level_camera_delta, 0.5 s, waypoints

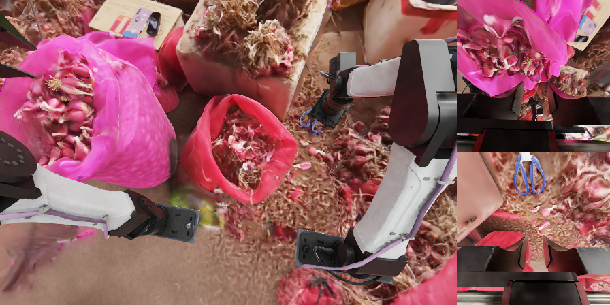R 250 675 289, 13 98 17, 80 0 -60, 35. L -421 303 280, -18 94 29, 5 -29 96, 51. Camera 871, -8 96 27, 100 8 0

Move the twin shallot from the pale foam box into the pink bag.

R500500500500500500501 L503494495501500500501
